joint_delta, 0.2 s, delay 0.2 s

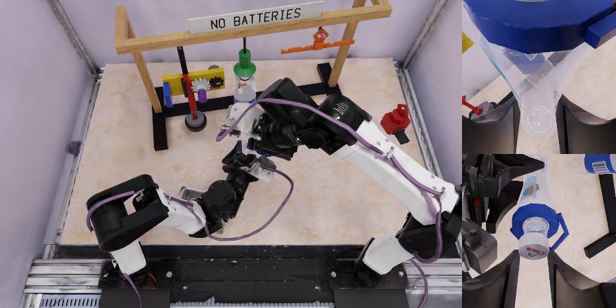R joints 52 89 105 -72 5 -31, 240 -53 297, 40 40 -82, 91 -22 34, 29. L joints -62 98 31 75 -40 38, 298 7 181, 92 -38 10, -27 -80 -54, 34. Camera -157 16 960, 49 4 -87, 1 -100 -4

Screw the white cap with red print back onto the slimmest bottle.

R496505480528496498471 L500500500500500500466
